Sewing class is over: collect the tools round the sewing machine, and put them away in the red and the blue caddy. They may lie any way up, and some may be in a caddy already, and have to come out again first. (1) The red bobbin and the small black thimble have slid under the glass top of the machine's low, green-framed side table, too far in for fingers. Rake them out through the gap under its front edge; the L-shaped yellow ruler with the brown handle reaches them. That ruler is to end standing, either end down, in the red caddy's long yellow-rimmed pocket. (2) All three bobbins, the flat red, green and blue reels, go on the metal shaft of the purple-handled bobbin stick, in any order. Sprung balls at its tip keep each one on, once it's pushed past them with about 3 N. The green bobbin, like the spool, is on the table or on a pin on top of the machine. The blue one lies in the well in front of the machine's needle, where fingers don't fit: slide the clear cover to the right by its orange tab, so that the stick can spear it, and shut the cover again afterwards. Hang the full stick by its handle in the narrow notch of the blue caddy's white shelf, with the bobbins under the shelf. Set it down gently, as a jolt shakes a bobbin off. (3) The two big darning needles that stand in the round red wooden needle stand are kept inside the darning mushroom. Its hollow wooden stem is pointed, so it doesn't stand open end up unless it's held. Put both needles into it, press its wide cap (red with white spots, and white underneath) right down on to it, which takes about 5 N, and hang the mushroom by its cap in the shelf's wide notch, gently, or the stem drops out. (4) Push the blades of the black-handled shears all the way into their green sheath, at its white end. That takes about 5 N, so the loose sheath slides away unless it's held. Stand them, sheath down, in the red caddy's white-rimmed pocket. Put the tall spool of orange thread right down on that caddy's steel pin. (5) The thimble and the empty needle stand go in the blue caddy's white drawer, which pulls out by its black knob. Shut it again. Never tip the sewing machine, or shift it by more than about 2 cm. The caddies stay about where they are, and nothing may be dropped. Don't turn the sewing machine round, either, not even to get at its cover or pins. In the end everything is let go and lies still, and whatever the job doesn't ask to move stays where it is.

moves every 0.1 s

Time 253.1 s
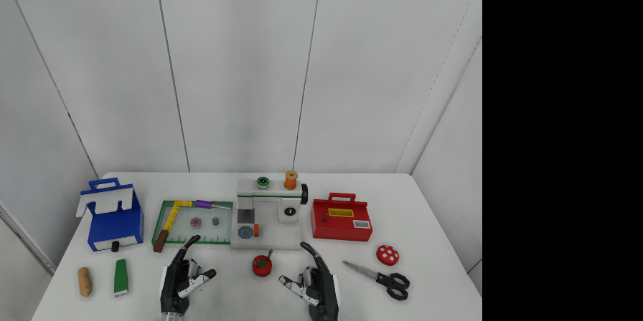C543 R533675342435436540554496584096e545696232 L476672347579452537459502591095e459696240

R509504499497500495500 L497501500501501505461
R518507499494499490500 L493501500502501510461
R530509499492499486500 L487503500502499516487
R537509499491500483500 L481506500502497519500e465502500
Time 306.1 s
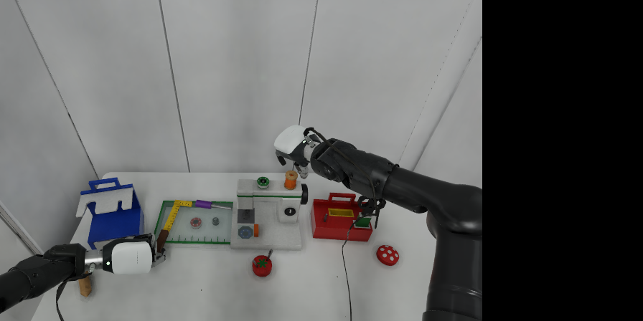C543 R536649399501600500435501576059e586599319 L436696365514564576598500482046e384631295

hold
R499501499
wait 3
R500509500501500500500
R500518501
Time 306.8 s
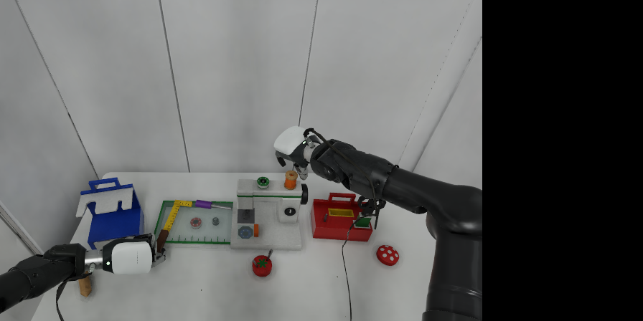C543 R536651399500600500435500576059e586600319 L436696365514564576598500482046e384631295

R500525500
R499526499
R500517499501500500460
R501508500501500500460
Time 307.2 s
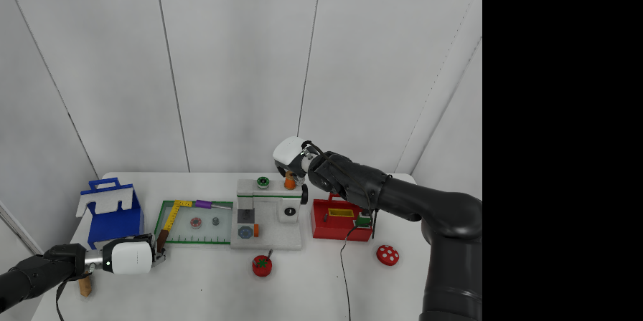C543 R536658399500600500435500576033e586604320 L436696365514564576598500482046e384631295

R501501501501500499471
R501500501501500499477
R501500501501500499477
R501500501501500500477
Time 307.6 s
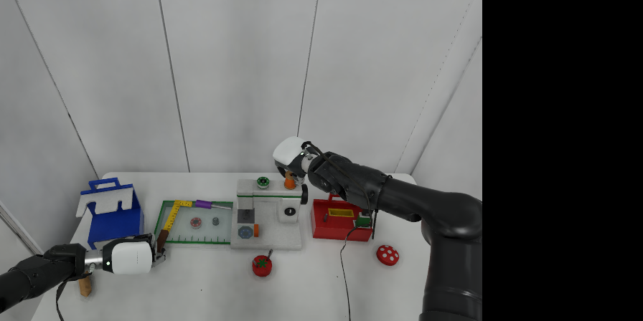C543 R536658399500600500435500576030e586604320 L436696365514564576598500482046e384631295

R502488500
R503475500
R501468500
R501464502
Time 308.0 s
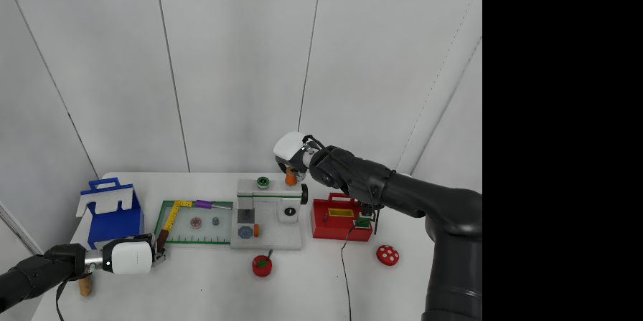C543 R536652398501600500435500576030e587601319 L436696365514564576598500482046e384631295

R501476501
R501488501
R501496500e501503500
R500498500
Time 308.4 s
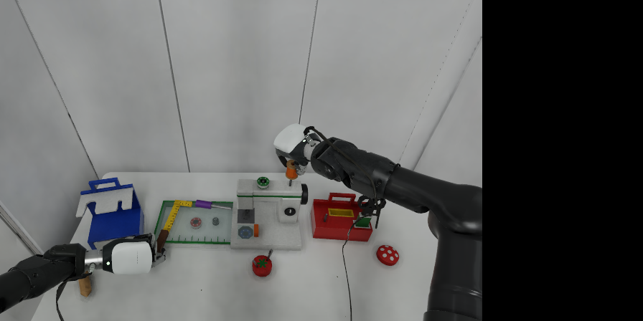C543 R536647399500600501435499576030e587598318 L436696365514564576598500482046e384631295

R499497500
R502500500
hold
hold
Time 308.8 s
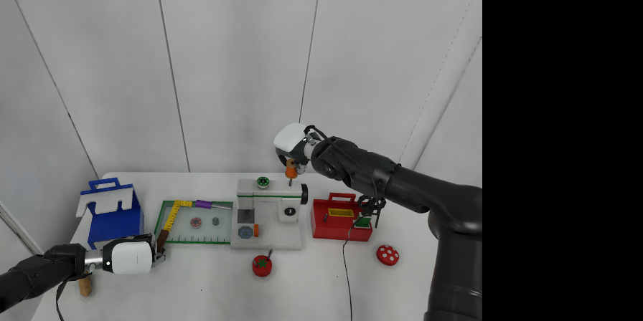C543 R536647399500600501435499576030e587599318 L436696365514564576598500482046e384631295

hold
hold
hold
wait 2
R513500497
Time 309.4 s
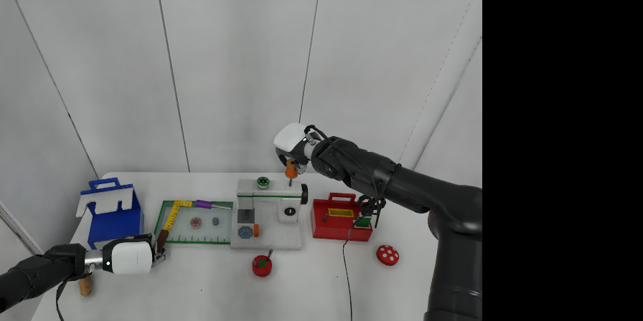C543 R536647399500600501435499576030e588599318 L436696365514564576598500482046e384631295

R525500494499500500490
R536500492
R538501491
R536502491
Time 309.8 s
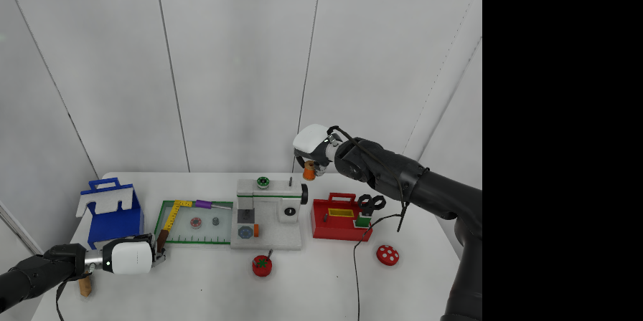C543 R550646396500600500435500576030e596598313 L436696365514564576598500482046e384631295

R535506489499500500490
R535510488
R533513488
R527522487499501501490
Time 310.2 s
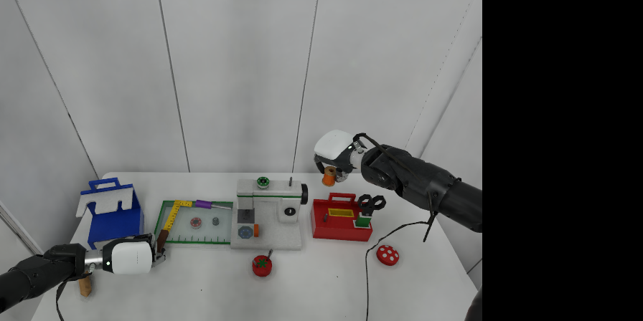C543 R562649392500600500436500577030e605600307 L436696365514564576598500482046e384631295

R521530486e518519488
R516533486498501500490e515520490
R505536487
R495532491
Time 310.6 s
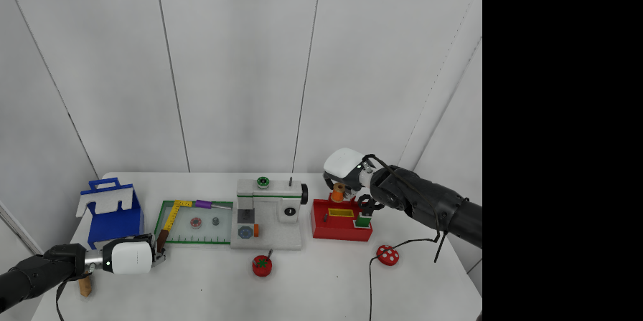C543 R568662388501600498437502578030e610606304 L436696365514564576598500482046e384631295

R490528491499499502490
R492524492
R494516495
R493513497
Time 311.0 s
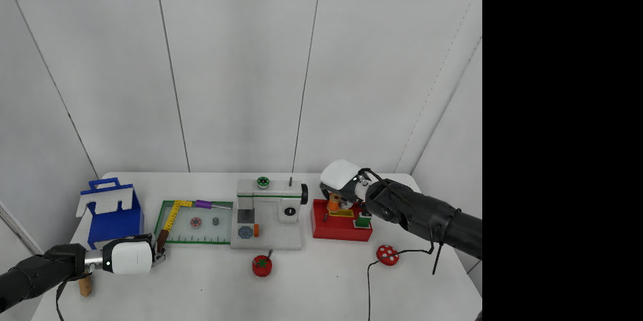C543 R567669386499600497437501578030e611610304 L436696365514564576598500482046e384631295

R493512498
R493512497
R494511497
R494509498
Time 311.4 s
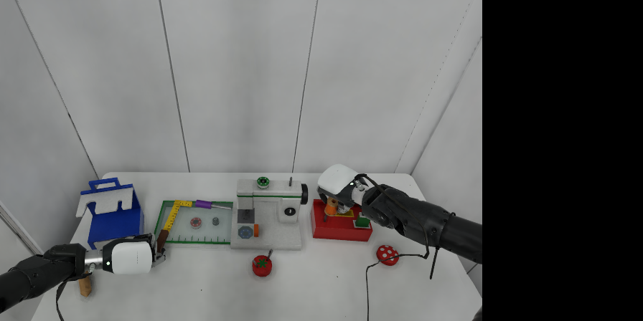C543 R565672385499600497437501578030e610613304 L436696365514564576598500482046e384631295

R494509498
R494509498e499512501
R494508498e500513501
R494505498
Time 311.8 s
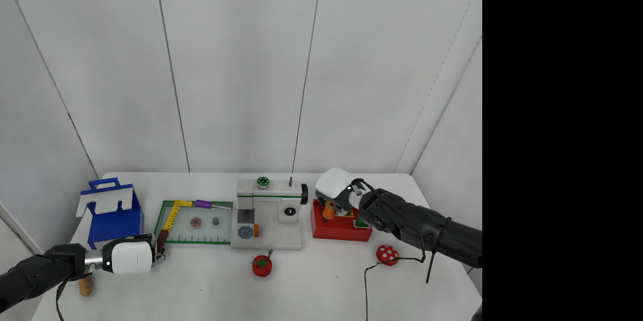C543 R564675384499600498436501577030e610615304 L436696365514564576598500482046e384631295

R496502499
R497500500
R497500500
R498500500
hold
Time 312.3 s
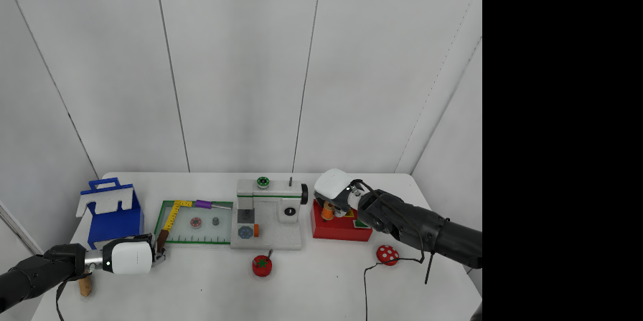C543 R564675384499600498436501577030e610616305 L436696365514564576598500482046e384631295

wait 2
R500505503499500500490
R502509506
R502507505
R503507504499500501490
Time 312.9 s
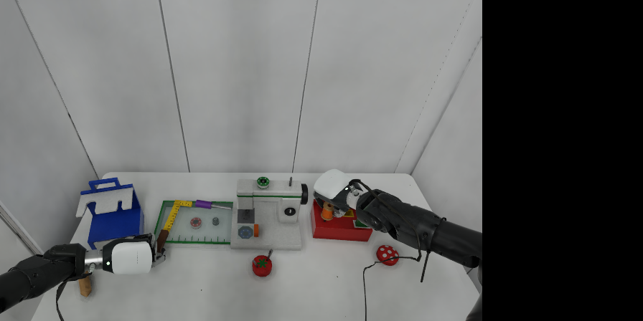C543 R564677386499600496437502577030e609617305 L436696365514564576598500482046e384631295

R502506505
R503506504
R502507502
R501508501
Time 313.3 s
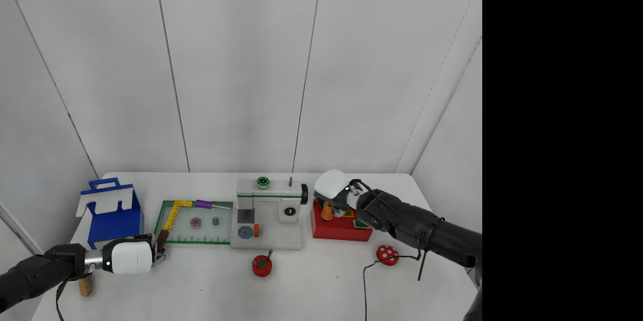C543 R565679387498600496437502577030e608619306 L436696365514564576598500482046e384631295

R501510500
R501509499e501511498
R501505499e501509498
R500502499
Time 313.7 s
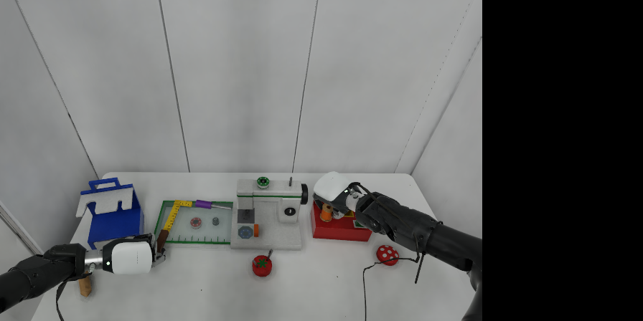C543 R564681387498600497436501577030e608621306 L436696365514564576598500482046e384631295

hold
hold
hold
hold
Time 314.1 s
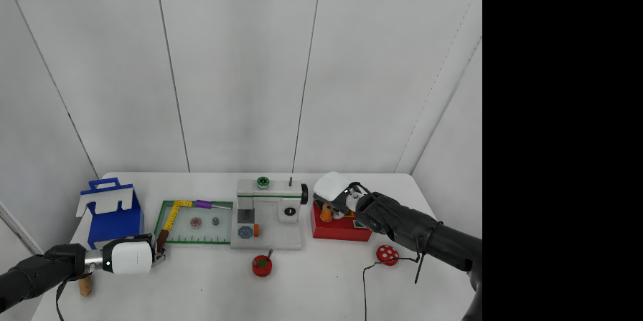C543 R564681387498600497436501577030e608622306 L436696365514564576598500482046e384631295

R501505500
R500509500
R500510500
R501510499
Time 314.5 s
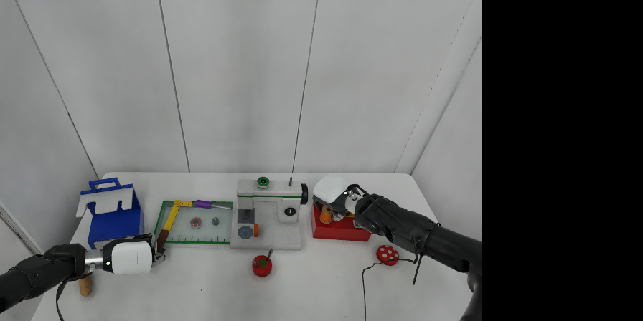C543 R565684387498600496436502577030e608623306 L436696365514564576598500482046e384631295

R501507499
R500507500
R500508500
R500507500
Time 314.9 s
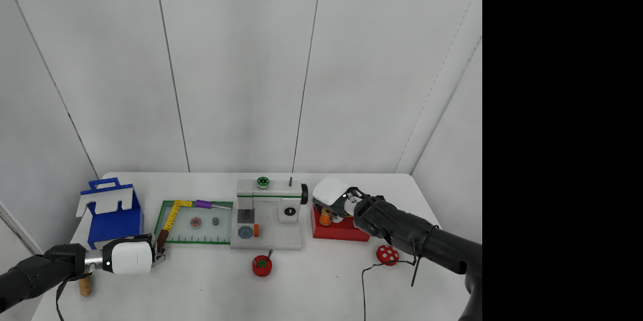C543 R564686387498600496436502577030e608625306 L436696365514564576598500482046e384631295

R500504500e501507498
R500502500e501506498
hold
hold
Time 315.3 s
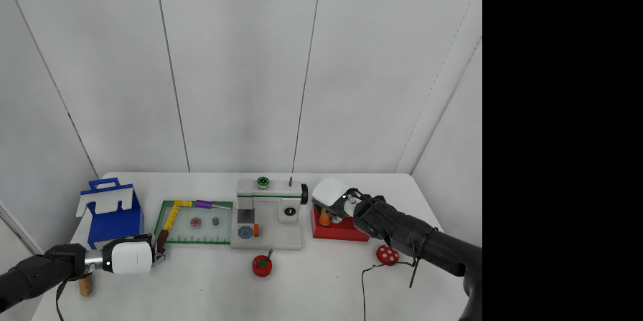C543 R564687387498600497436501577030e608626306 L436696365514564576598500482046e385631295

hold
hold
R501501500500501500531 L503504506
R501501499500501500531 L506509513500500501500
R500501499500500500518 L508513514
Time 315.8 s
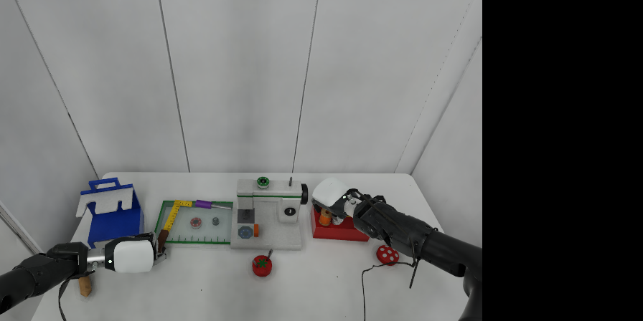C543 R565687387498600496436501577046e608626306 L436698368513564576598501482046e386633297

R500500500500500500506 L508514513
R505490503 L506509508499500500460
R507482505 L504504503499500500460
R507483505 L502501500499500500485
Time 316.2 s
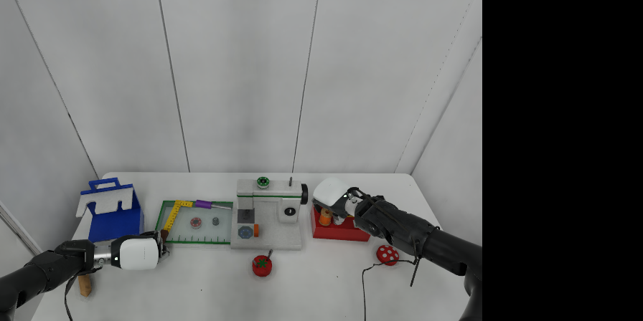C543 R565686387498600495436502577047e608625306 L437701370513564576598501482021e389636299

R509478509 L500494501500500500485e496500496
R510476509 L499487501500499500485e494495495
R507482507 L499486501
R504489504 L497488500
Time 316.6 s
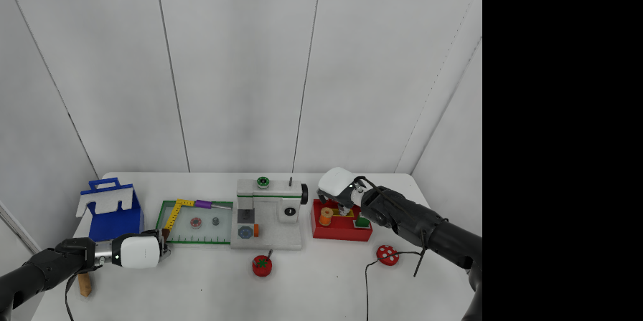C543 R568680390498600496436502577047e608622306 L438698370514565575598501482021e388635299

R501496501 L497488502
R501498500 L499488502
R501498500 L499491502
R501498500 L500494502
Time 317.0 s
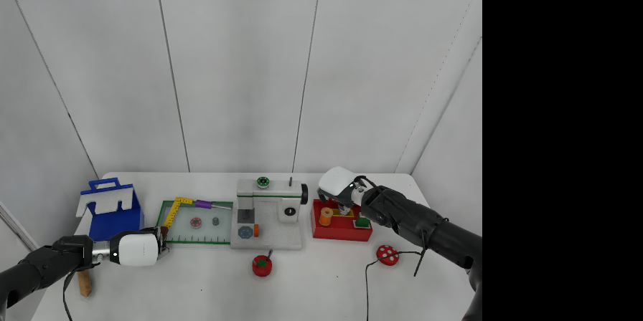C543 R568679390498600496436502577047e609622306 L438696370513565575598501482021e387633298

R501498500 L499496502
L500497502
L500497502
L500497501
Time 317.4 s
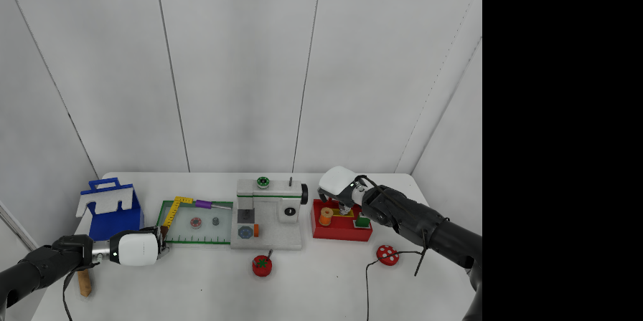C543 R568679390498600496436502577047e609621306 L438695370513564575598501482021e387633298

L500497501
hold
hold
hold
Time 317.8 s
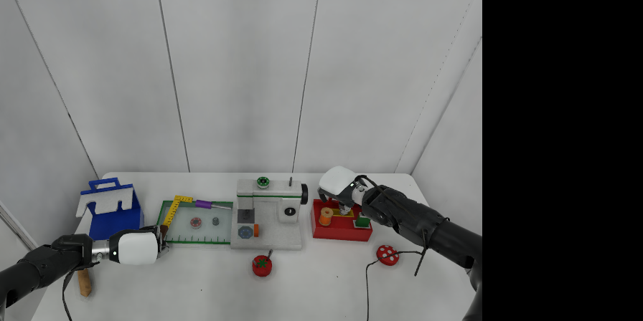C543 R568679390498600496436502577047e609621306 L438695371513564576598501482021e387632298

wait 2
L500502485
L500504470500498501490
L499504474
L497503470499499500490
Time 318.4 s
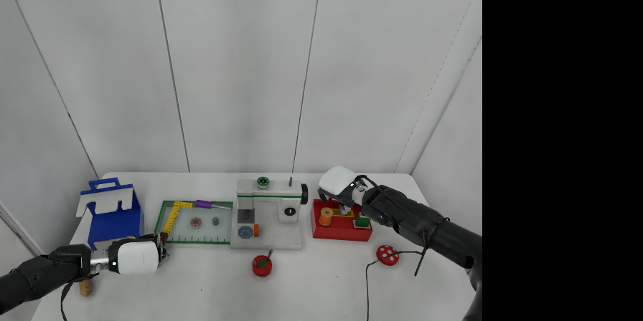C543 R568679390498600496436502577047e609621306 L439694363512564576599500484021e383631293

L497502465499497500490
L498501457
L497503470e486500476
L497503471499498501490e487502474
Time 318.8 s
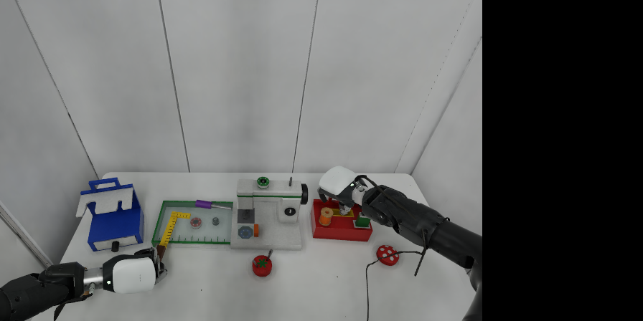C543 R568679390498600496436502577047e609621306 L439694352510564576599501487021e377628284

L497503466499496500490
L500502456498497500490
L499504455498497500490
L499505456499497500490
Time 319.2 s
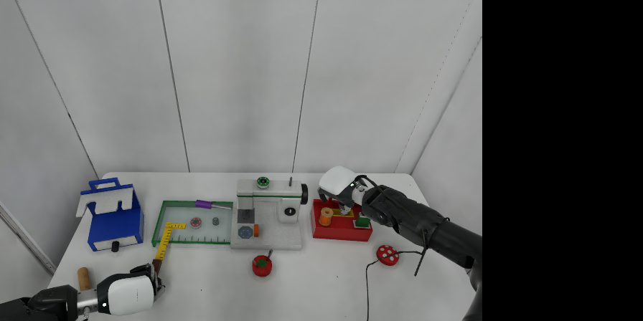C543 R568679390498600496436502577047e609621306 L440693340506563577600500491021e373627275

L499508462498497500490e491505470
L499511466497497500490e493509472
L500516471497497500490
L502519475497498500490
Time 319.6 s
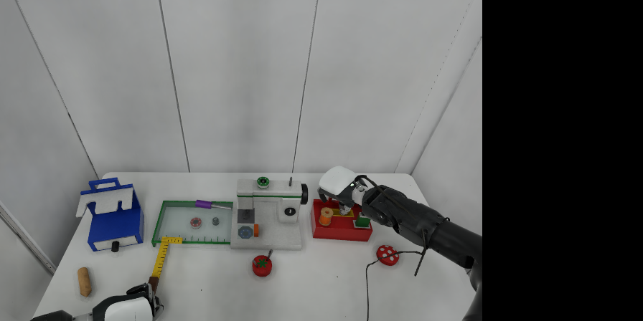C543 R568679390498600496436502577047e609621306 L440697329503564577600501495021e371629267

L502514484
L502513491499498499490e501517487
L502513495e501520486
L502516493
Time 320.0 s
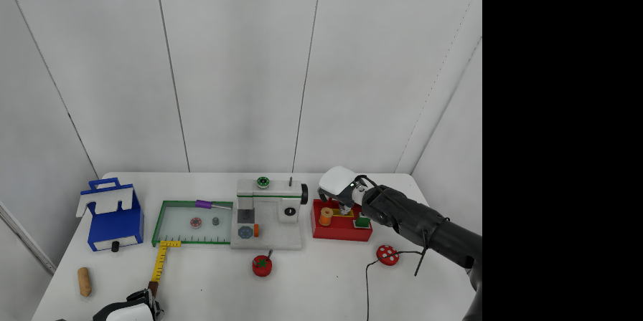C543 R568679390498600496436502577048e609621306 L440699327501563577600501497021e371633263

L502517491
L501513495
L502510497e503516490
L503510497e503517488
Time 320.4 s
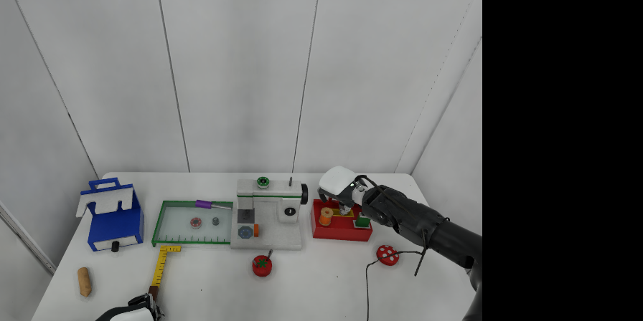C543 R568679390498600496436502577048e609621306 L440703327501563577600502498021e372637261

L503510495
L502509493
L502504497
L501502498
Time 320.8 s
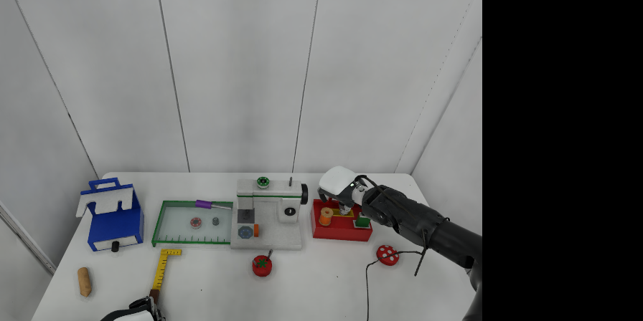C543 R568679390498600496436502577048e609621306 L440705326501565576600501498021e372640260

L502501498
L501501498
L501501499
hold
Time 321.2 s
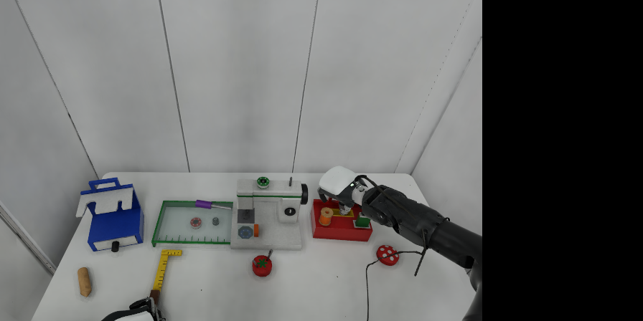C543 R568679390498600496436502577048e609621306 L441705325501565576600501498021e372640260

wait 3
L501502512
L502503524
L503502533
L504498537
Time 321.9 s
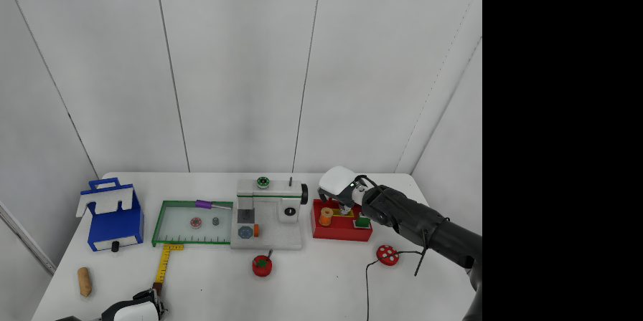C543 R568679390498600496436502577048e609621306 L440707333501565576600502497021e374643264

L504497537
L504497537e511513520
L505497537e512513520
L505498537
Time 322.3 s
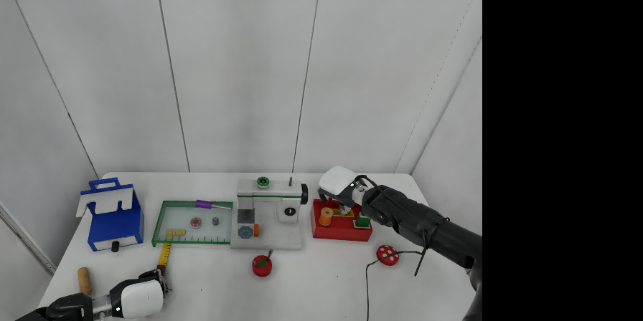C543 R568679390498600496436502577048e609621306 L441707346501565576600502497021e378647272

L505499536
L505498537
L505497536
L505497535
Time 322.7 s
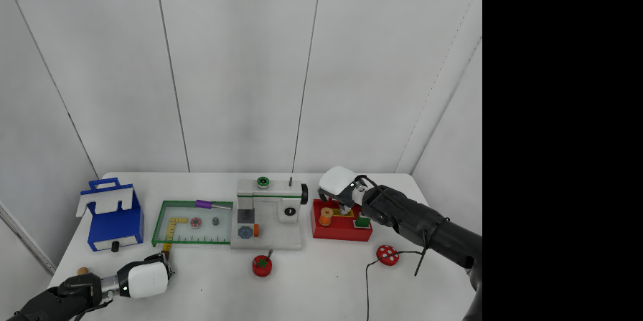C543 R568679390498600496436502577048e609621306 L441708358501565576600502497021e382650280

L512497522
L518498510
L522499501
L522499499
